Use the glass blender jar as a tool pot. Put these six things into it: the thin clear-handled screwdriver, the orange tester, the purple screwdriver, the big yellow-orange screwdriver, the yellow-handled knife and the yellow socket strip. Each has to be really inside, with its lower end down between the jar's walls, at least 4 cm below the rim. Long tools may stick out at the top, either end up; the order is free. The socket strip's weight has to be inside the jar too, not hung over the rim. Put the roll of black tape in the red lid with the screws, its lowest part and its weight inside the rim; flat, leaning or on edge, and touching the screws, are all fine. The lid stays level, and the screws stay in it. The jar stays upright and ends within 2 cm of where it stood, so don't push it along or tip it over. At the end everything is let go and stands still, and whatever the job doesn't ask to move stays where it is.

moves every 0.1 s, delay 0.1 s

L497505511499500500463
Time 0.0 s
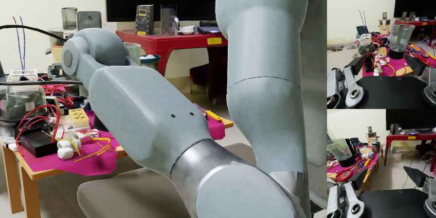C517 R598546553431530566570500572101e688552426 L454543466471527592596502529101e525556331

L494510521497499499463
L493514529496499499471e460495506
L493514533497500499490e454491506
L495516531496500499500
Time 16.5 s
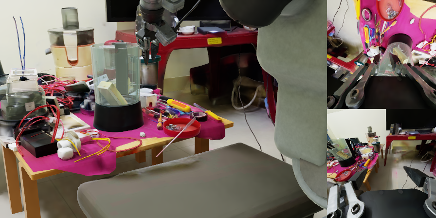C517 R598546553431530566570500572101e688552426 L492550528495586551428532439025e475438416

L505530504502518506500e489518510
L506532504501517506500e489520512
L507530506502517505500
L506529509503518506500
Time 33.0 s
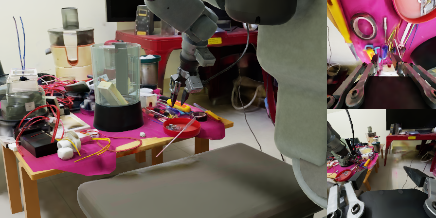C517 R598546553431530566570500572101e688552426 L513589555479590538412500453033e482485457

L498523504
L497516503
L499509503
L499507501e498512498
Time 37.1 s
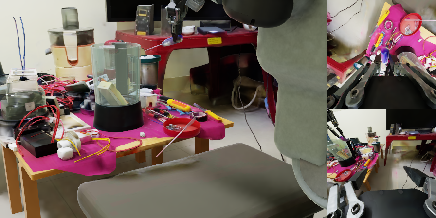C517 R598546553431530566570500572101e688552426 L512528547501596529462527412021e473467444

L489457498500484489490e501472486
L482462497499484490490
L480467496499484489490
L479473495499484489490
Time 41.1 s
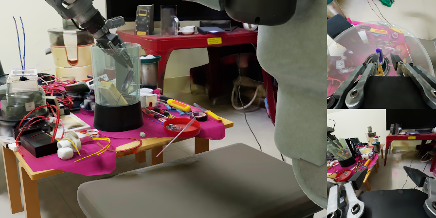C517 R598546553431530566570500572101e688552426 L475553540555579528561485422032e462483434

hold
hold
hold
R491502502504495495460 L496490497
R483505504508491490460 L492479495
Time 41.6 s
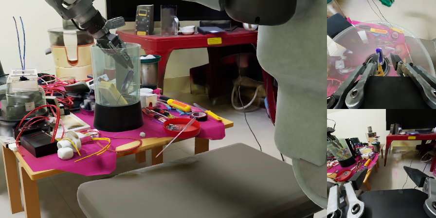C517 R597546553431530566568497573093e691550429 L476553539555579527561484422032e462482433

R481506504508490490460e527476531 L486468495502498500500
R483506503507491491475e526474529 L482465495503496501500
R487508502505492492487 L484468494503497501500
R487507502505492492494 L489467493504498500500
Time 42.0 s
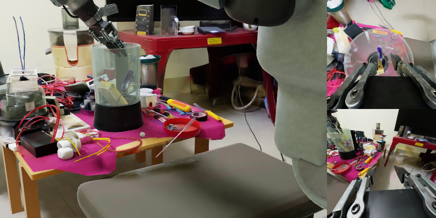C517 R590548554427532560556480580050e698543439 L470541537554578532564487424032e460477429

R486506503506492491500 L489466491504497500500
R486505503506492492500e512481527 L489466490504497500500
R486505503506492492500e511479527 L490468488505497499500
R487507504507492492500 L487471483506496498500
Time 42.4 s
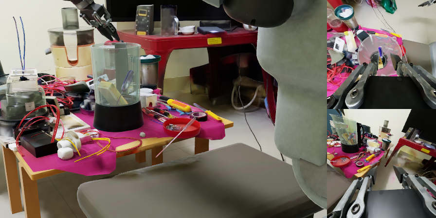C517 R584550556424536554544467584049e702536450 L465529533553576538567490426032e458473420

R487505503506493492500 L485474482506495498500
R487506503506493492500 L485482478507494497500e490496458
R486505503507492492500 L485489474508494496500e490502452
R487506503506492492500 L481496470507494497500
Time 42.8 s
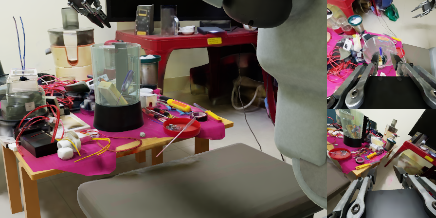C517 R578551557423539550530454583049e705530460 L458521524552569550573494432032e454473404

R487505503506492492500 L485497471507494497540
R487505503506492492500 L486496471508494497540
R488505503506493492500 L486496471508494497540
R488505503506493492500 L486497471508494497539
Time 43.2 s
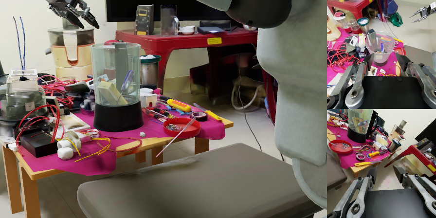C517 R573553558422544545515444582049e705522471 L450521512550562561579496439073e452478385

R487505503507492492500 L486496470508493496528
R488505503507492492500 L486497470508493497516
R489505503506493492500 L487497470508493497500
R488505503507492492500 L488496470508493497500
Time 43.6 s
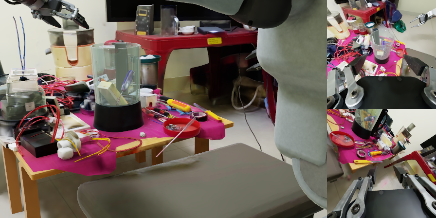C517 R568555558423549541500436577049e704512482 L444520500546552572585498447101e454484368

R489505503507492492500 L486497470507493498500
R488507503507491490500e489500520 L493497484504496499500
R485507504509490489500e484535514 L500496496
R480504504509489490500 L503496502
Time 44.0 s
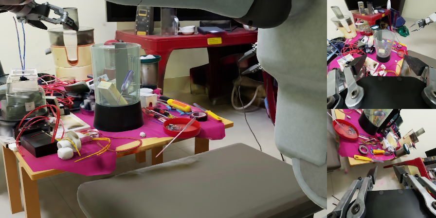C517 R563558559425555536480429567049e699508491 L440520492542547578588499453101e457488357

R481502504510489490500 L501497501
R482502505510489489500 L501497501
R482504503510489489500 L501497501
R482504503510489490500 L500498500
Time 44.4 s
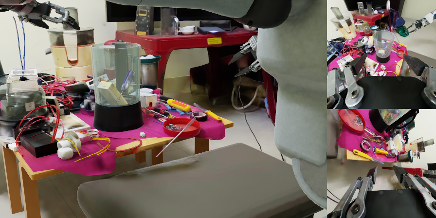C517 R556559560429562533458425551049e691521498 L440520493542547578588499453101e457488357

R482505502509489489500
R483505503509489489500
R482504503510488489500
R484505503510488489500
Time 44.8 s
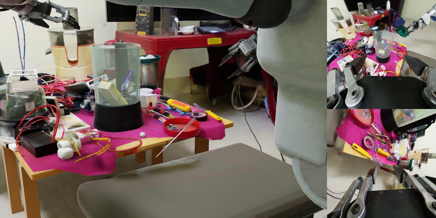C517 R549562561435569531439428532049e681527505 L440520493542547578588499453101e457488357

R483505502510489489500
R484506503510489489500
R483506501510488489500
R484506502510489489500
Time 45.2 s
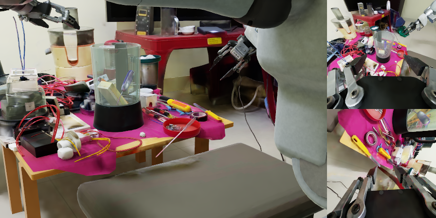C517 R543564562441574531424435510049e671529512 L440520492542546578588499453101e457488357

R484506502510489489500
R484506502509489488500
R485507502510489488500
R484507502510489489500
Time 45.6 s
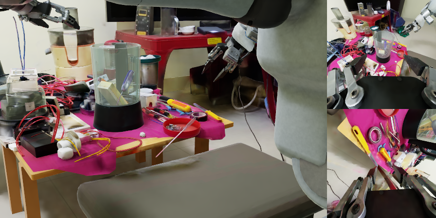C517 R537566563448579534415449489049e660529517 L440520492542546578588499453101e457488357

R485509502510488488500
R485508503510488488500
R485508502510489489500
R485510502510489489500e478489512
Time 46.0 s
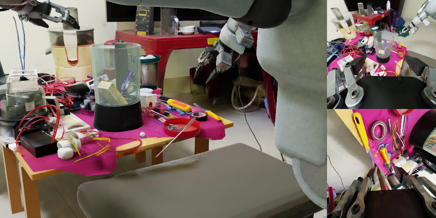C517 R531569564455581538412466468049e650528522 L440520492542546578588499453101e457488357

R485512501510489488500e478486512
R487513503509490488500
R489513502507491490500
R492511503506493493500
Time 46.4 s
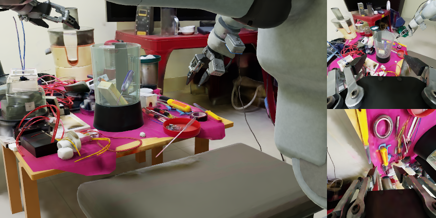C517 R525574564462582542414485452049e643524525 L440520492542546578588499453101e457488357

R494509502505494494500e492487506
R495508500504495495500e493483507
R496506502504496496500
R496506502504497496500
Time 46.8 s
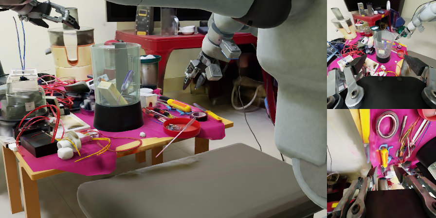C517 R523577564464582545417494445049e639521527 L440520492542546578588499453101e457488357

R495507501503496496500
R495506500503496496500e492487505
R498504501502498498500e496487505
hold
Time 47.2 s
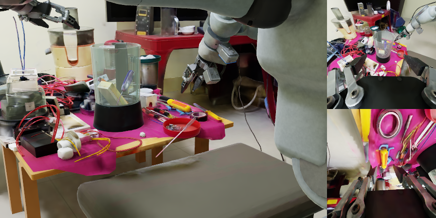C517 R521579564466582546419500441049e636519528 L440520492542546578588499453101e457488357

hold
hold
hold
R497514506500501500500
R494528510500502499500
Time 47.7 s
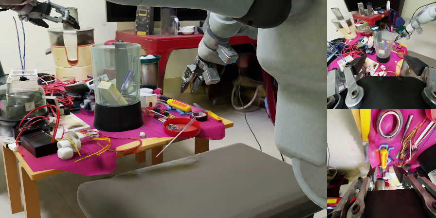C517 R520580566465581547419500441049e635518528 L440520492542546578588499453101e457488357

R496529506
R497525504
R497522506
R498522504
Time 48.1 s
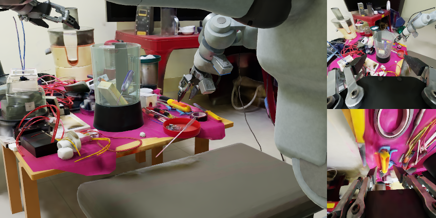C517 R518589568467582547418500442049e633521528 L440520492542546578588499453101e457488357

R499518503e496499500
R498510502e497496501
R499506501
R499502500
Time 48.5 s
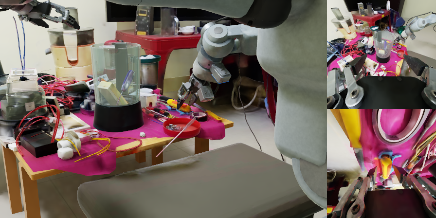C517 R518595569467582547418501442048e631521528 L440520492542546578588499453101e457488357

hold
R499501499500500500460
R499501499500500500460
R500501500500500500462
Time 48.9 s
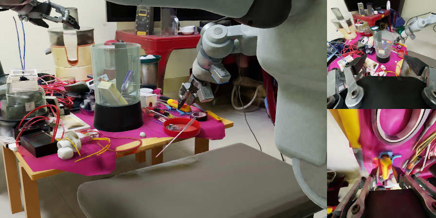C517 R518595569467582547418501442029e631521528 L440520492542546578588499453101e457488357

R500501500500500500472
R500501500500500500472
R500501500500500500472
R503488496
R505475493
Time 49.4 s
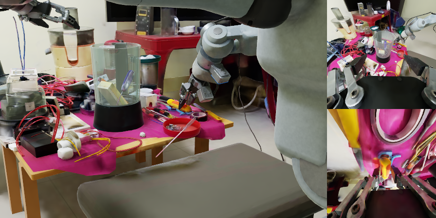C517 R519595569468582547418501443029e632520528 L440520492542546578588499453101e457488357

R505457490
R503446489
R500463493
R497483497
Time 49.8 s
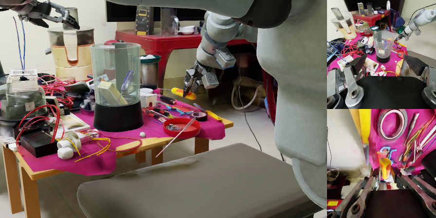C517 R521579565468582547418500443029e634517529 L440520492542546578588499453101e457488357

R500498499
hold
hold
R499498499
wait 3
R496486494497502502490
R492474488494504503490
R483456483492506505490
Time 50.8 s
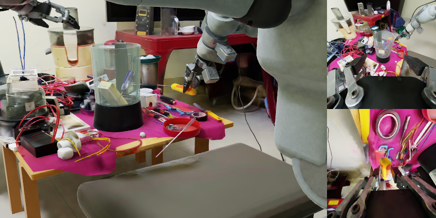C517 R521577563468584545417498444029e634514530 L440520492542546578588499453101e457488357

R480449479490507506490e483473507
R478446478489508507490e481466507
R480447482489509505490
R479450480488508505490
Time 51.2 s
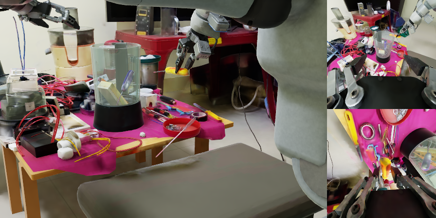C517 R513556552466588533412482456029e627504532 L440520492542546578588499453101e457488357

R478448479488508506490
R479449479487509505490e481463501
R477449478487509505490e482459500
R479449483489509505490
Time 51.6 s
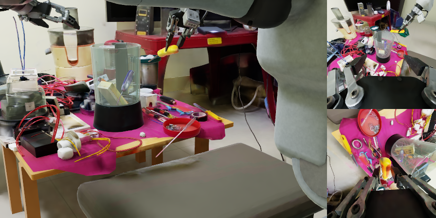C517 R504536541462591519410469471029e618493532 L440520492542546578588499453101e457488357

R480452480488509505490
R478451478487509505490e483466495
R477449478487509505490e485461493
R478450481487509505490
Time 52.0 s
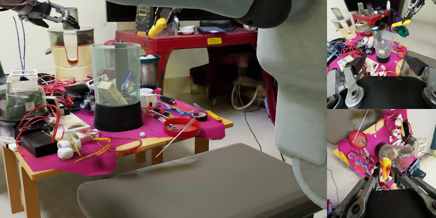C517 R497519532459591508409460486029e612482531 L440520492542546578588499453101e457488357

R477452480486509505490
R474454478484510505490e482472489
R472454478484510505490e480472487
R472464483484510504490
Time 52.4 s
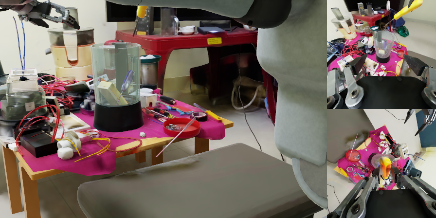C517 R487500521453588493412454506029e604471527 L440520492542546578588499453101e457488357

R472473485483510503490
R476490492482509501490
R479502498481509500490e488497494
R483518506481510498490e493502498
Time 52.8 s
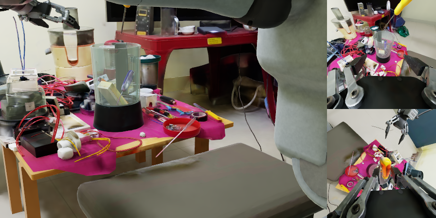C517 R476492513449582475415456531029e596469523 L440520492542546578588499453101e457488357

R486527514483511497490
R488533513482510497490
R489537513482510497490
R492523509489506498490e497507500
